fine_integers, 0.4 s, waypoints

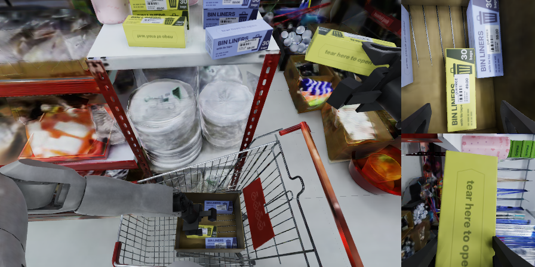R 560 -79 39, 87 49 -1, 1 0 100, 48. L 317 156 -657, -2 -43 -90, -94 -29 16, 71. Base. Head 21 53. Camera 134 79 254, 56 22 -80, 36 -93 -1
55989,-7907,3923,9342,15864,15775,4841,31672,15617,-65720,22346,-15963,3450,7108,0,0,0,3696,9169

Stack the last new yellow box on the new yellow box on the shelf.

55988,-7906,3916,9343,15866,15775,2853,32035,15795,-74429,22590,-15741,3630,7224,-2,0,-1,3692,9167
